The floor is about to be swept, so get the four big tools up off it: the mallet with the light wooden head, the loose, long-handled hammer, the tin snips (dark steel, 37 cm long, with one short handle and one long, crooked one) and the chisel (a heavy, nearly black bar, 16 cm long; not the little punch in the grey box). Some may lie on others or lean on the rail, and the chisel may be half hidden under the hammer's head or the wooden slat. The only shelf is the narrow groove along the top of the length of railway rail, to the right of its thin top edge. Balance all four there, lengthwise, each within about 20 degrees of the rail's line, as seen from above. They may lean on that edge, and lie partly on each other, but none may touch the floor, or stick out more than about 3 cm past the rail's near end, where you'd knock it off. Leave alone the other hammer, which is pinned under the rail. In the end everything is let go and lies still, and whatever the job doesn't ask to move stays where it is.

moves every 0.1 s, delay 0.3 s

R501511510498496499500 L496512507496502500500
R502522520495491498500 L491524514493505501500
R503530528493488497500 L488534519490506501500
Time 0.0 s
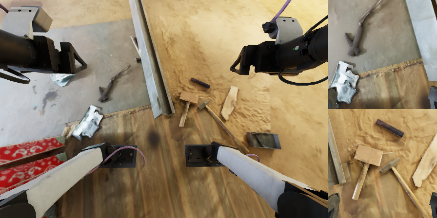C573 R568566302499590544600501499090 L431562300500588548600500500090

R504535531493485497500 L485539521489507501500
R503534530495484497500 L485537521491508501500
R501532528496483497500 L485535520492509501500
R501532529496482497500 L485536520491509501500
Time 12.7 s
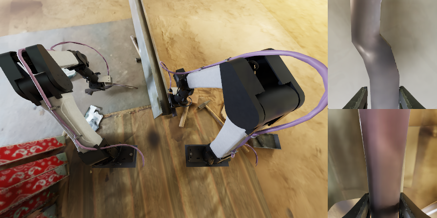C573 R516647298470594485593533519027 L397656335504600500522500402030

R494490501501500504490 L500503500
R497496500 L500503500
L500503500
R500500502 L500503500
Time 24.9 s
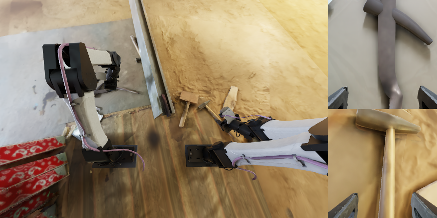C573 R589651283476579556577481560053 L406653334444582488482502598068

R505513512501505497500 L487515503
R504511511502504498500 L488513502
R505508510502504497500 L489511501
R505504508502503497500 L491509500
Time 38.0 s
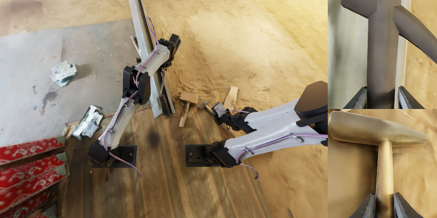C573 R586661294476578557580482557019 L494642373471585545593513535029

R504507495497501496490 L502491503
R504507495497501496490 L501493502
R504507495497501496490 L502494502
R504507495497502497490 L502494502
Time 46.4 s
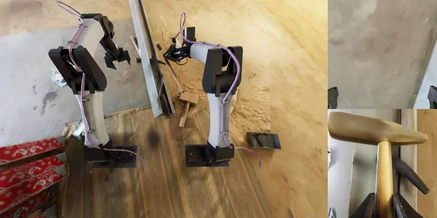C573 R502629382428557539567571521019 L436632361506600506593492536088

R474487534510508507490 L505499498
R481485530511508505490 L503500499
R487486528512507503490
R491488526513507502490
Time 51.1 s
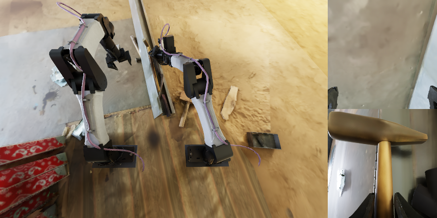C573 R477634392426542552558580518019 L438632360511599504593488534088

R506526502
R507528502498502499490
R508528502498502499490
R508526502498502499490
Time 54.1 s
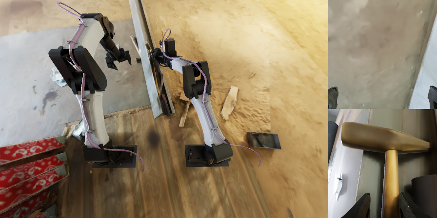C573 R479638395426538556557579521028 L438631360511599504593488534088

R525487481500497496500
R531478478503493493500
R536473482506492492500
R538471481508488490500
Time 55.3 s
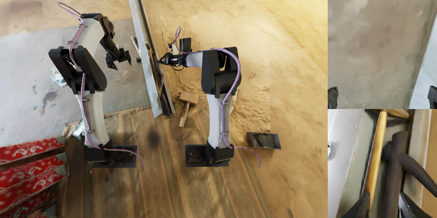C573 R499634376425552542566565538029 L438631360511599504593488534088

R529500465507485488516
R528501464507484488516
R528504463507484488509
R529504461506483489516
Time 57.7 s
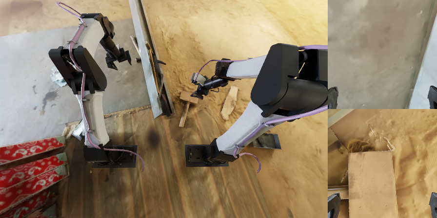C573 R551643326450585517537503593089 L438631360511599504593488534088

R507500483497496497500
R505499484497498498500
R504498486496499499500
R502497488496499500500
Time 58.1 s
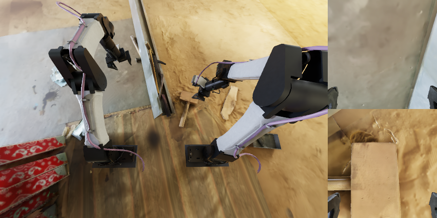C573 R553644323452586516534501594089 L438631360511599504593488534088

R502497490496500500500
R502497490496500500500
R501497490496500500500
R501497491496500500500
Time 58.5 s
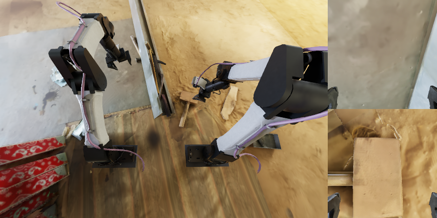C573 R554645322453587516532500595089 L438631360511599504593488534088

R500497492497500501500
R500499494
R500500497
hold
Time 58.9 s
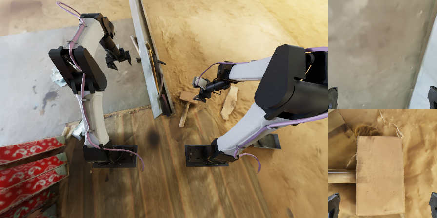C573 R554644321453587514532502595089 L438631360511599504593488534088

hold
hold
hold
R488510504500499498500
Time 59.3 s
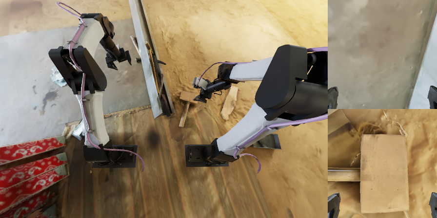C573 R554644320453587513532503595089 L438631360511599504593488534088

R477519508499499496500
R476522509499499496500
R474531510499500496500
R480537509498502496500
R485536508498503496500
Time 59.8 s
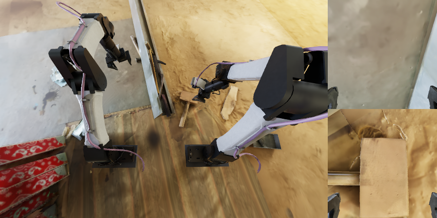C573 R551644321454588513530502595089 L438631360511599504593488534088

R488534507498503497500
R490530507499503498500
R493528506499503499500
R494525505
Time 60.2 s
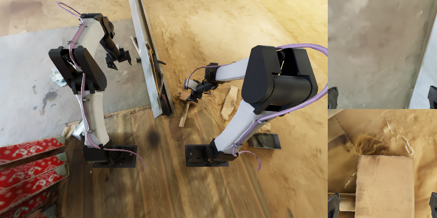C573 R544651322456589511528502596089 L438631360511599504593488534088

R494522505
R496518505
R495518504
R496518504
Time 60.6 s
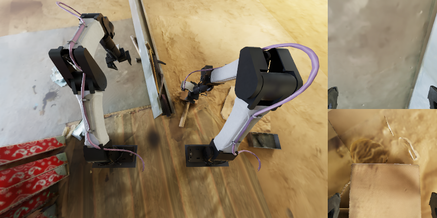C573 R541657323457590510529503596089 L438631360511599504593488534088

R495519504
R495519503
R496516504
R497513504
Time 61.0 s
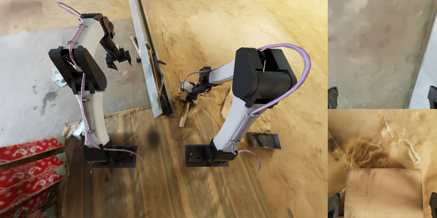C573 R540660324457590511529502596089 L438631360511599504593488534088

R498511504
R499511504
R499511503
R498511503
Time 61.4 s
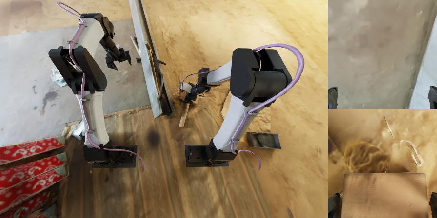C573 R539662324457590511529503596089 L438631360511599504593488534088

R499509502
R499504503
R500500504
R500499503
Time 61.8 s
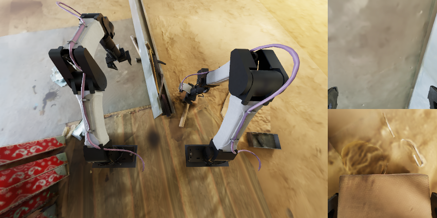C573 R539664324457590510530503595089 L438631360511599504593488534088

hold
hold
hold
hold
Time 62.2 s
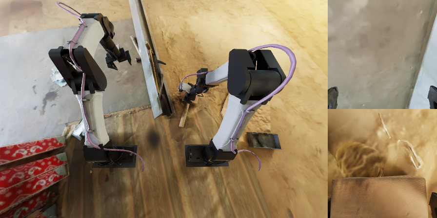C573 R539664325458590511531502595089 L438631360511599504593488534088

hold
R500501498
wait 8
R500500499500500500460
R500500499500500500460
R500500499500500500460
R500500500501500500460
R500500500501500500460
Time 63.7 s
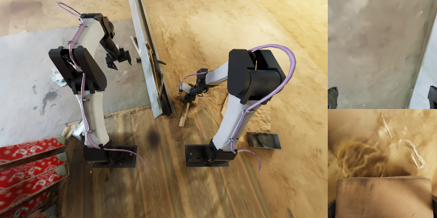C573 R539664324458590511531503595077 L438631360511599504593488534088

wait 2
R502482495497505500490
R503463491493509500490
R504453486490515501490
R504445484487520501490
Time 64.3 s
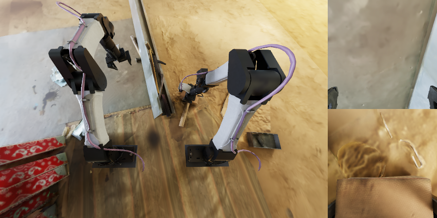C573 R539664324458590511531503595077 L438631360511599504593488534088

R503447484486524502490
R502454481484525502490
R498460477482526502490
R495462475481527502490
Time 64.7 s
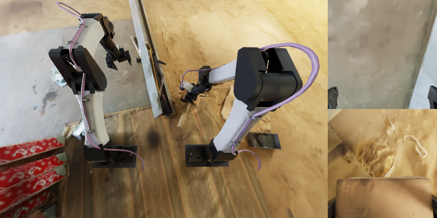C573 R540657321459591508539510591077 L438631360511599504593488534088

R490461477482527502490
R485459479483527502490
R477458481483527502490
R473459481483528502490
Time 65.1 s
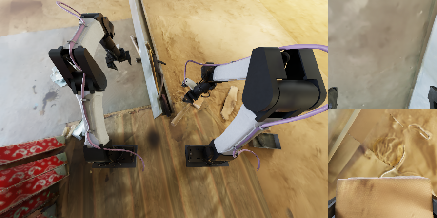C573 R540647315461592502561524575077 L438631360511599504593488534088

R469462482482528502490
R468464485483529503490
R472468489483529503490
R475469493484529503490
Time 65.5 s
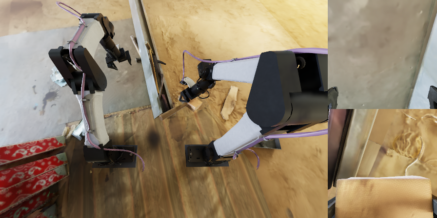C573 R533638309461592497576534555077 L438631360511599504593488534088

R481471497485529504490
R483472500486529505490
R486473501486529505490
R486473502486528505490
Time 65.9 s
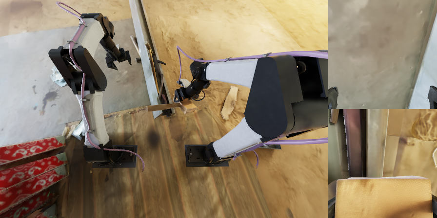C573 R527636304462592491587539531077 L438631360511599504593488534088

R486474502487527506490
R486475502487527506490
R486476501486527506490
R486475501486527506490
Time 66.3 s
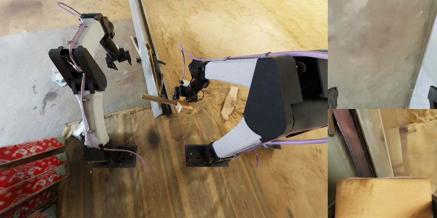C573 R525634303461591487592539497077 L438631360511599504593488534088

R485475501487528505490
R484474502487528505490
R484473501487528505490
R483472501488527506490
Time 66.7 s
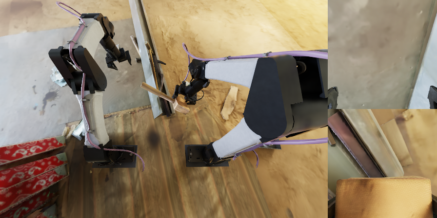C573 R523633301458590485588536469077 L438631360511599504593488534088

R483471501488527506490
R483471500488527506490
R482471499488527506490
R482472497487527506490
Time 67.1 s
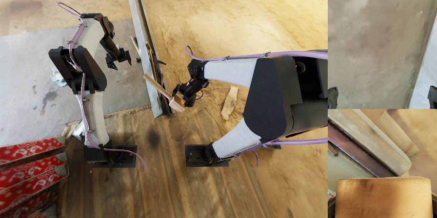C573 R522632301456588484577528443077 L438631360511599504593488534088

R481474496487527506490
R481476496487527506490
R480480497487527506490
R478482499488527506490
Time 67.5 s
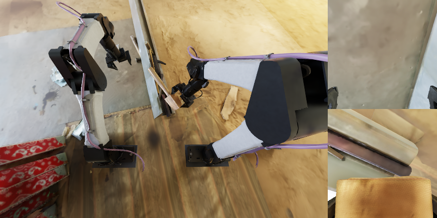C573 R519630300453587484560518422077 L438631360511599504593488534088

R479485502492522506490
R481486504496516507490
R483486507499511507490
R484486508501508507490
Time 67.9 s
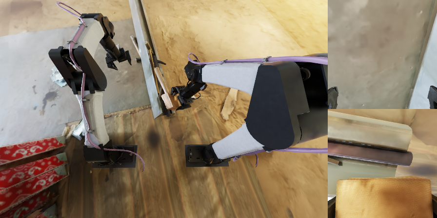C573 R516631296451585482539503408077 L438631360511599504593488534088

R484487508502506507490
R484490505502505507490
R485490505501505507490
R487489506502503507490
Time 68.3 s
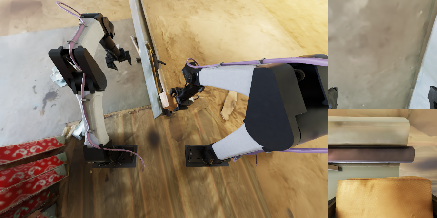C573 R514632296450585484528498404077 L438631360511599504593488534088

R488486507503502508490
R489486507503501507490
R490486505502501507490
R490486505502500507490
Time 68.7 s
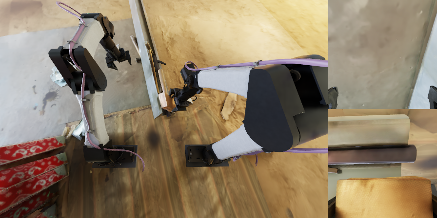C573 R512634296449585485524497403077 L438631360511599504593488534088

R490486505503500507490
R491486506503500506490
R493488506503500505490
R496489505503500503490
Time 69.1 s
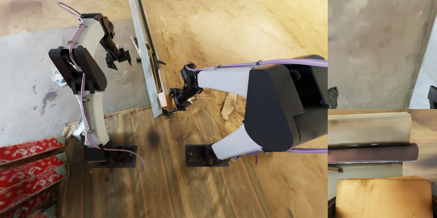C573 R512633296448584485523497403077 L438631360511599504593488534088

R497491505503500502490
R498494505
R499497504
R500499503
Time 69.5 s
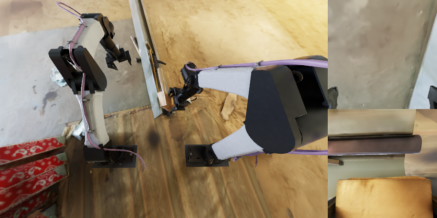C573 R510631296444582485523498403077 L438631360511599504593488534088

hold
hold
hold
hold
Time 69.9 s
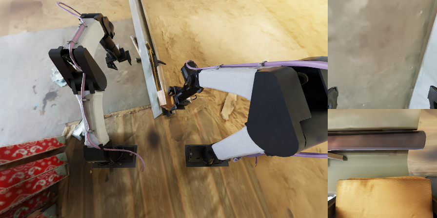C573 R510630297443581487523500403077 L438631360511599504593488534089

R493510500498500499490
R487517499497500499490
R484523499496500499490
R489523499495501498490
R496523500496502498490
R499520501498502499490
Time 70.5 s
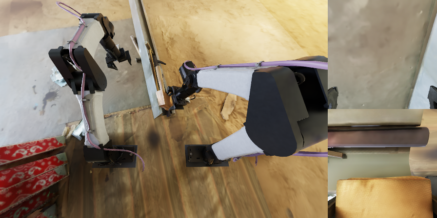C573 R507631297443581486524500403077 L438631360511599504593488534089

R501521500
R502520498
R504521495496500498490
R506521493496500498490
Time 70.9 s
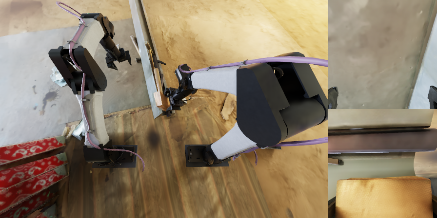C573 R505635297444581485523498403077 L438631360511599504593488534089

R508522492496500498490
R507521493496500498490
R507522492496500498490
R507520491496500498490
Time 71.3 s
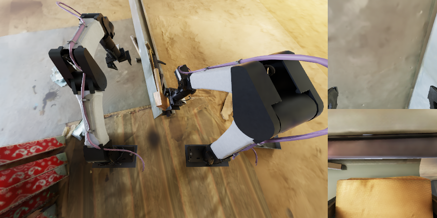C573 R504637298443581486523499403077 L438631360511599504593488534089

R506518490496500498490
R506517490496499498490
R506517490496499498490
R507517490496500498490
